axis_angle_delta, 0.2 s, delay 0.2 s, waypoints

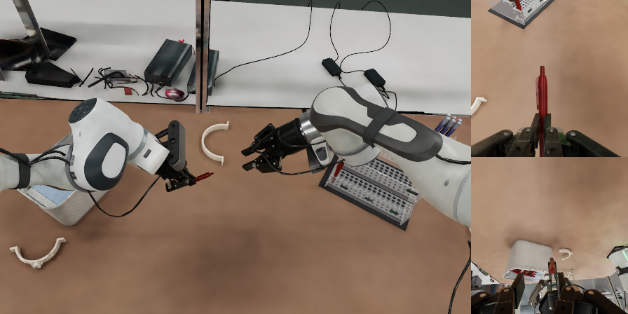R 512 -121 331, -5 74 -67, -100 -1 6, 44. L 491 24 259, 3 -59 -81, -100 -4 0, 9. Camera -10 -6 1097, 57 -9 -82, -3 -100 9

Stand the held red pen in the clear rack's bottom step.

right position: -1.7 4.1 -1.3; rotation: 0.52 -0.81 0.26 4.0
left position: 0.0 -2.6 0.8; rotation: -0.97 0.08 -0.22 3.7; gripper: 0.0
